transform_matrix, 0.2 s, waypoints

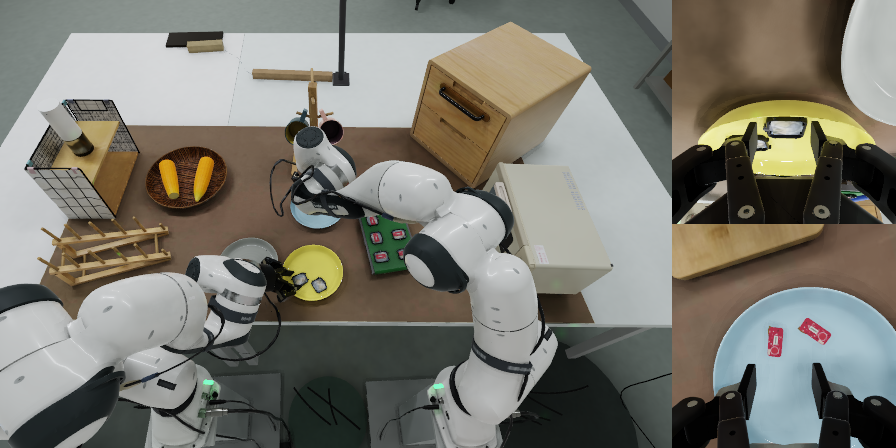R 584 41 59, 24 2 -97, -30 -95 -10, 47. L 285 94 27, 28 -57 -77, 89 46 -1, 49. Camera -156 -12 1037, 53 -2 -85, -1 -100 2
right matrix: 0.922 -0.304 0.240 0.584 -0.319 -0.948 0.025 0.041 0.220 -0.099 -0.970 0.059; gripper: 0.047
left matrix: -0.360 0.889 0.284 0.285 0.682 0.459 -0.570 0.094 -0.636 -0.012 -0.771 0.027; gripper: 0.049

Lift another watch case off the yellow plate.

right matrix: 0.908 -0.318 0.272 0.591 -0.338 -0.941 0.030 0.050 0.247 -0.119 -0.962 0.055; gripper: 0.046
left matrix: -0.354 0.888 0.292 0.289 0.678 0.459 -0.574 0.089 -0.644 -0.005 -0.765 0.022; gripper: 0.048
